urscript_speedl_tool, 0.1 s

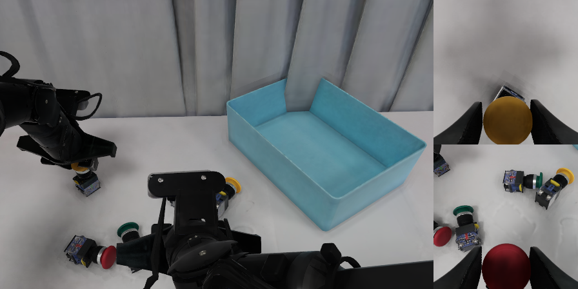R -46 432 303, -20 68 71, 98 13 16, 38. L -253 502 514, 3 92 39, 100 0 -10, 38. Camera 576, 0 67 75, 100 1 0

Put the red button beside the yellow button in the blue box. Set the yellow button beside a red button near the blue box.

speedl(in_tool([0.095, 0.005, -0.005, 0.00, 0.04, 0.07]), a=5) # right
rq_move(255) # right
speedl(in_tool([0.000, 0.000, 0.000, 0.00, 0.00, 0.00]), a=5) # left
rq_move(255) # left
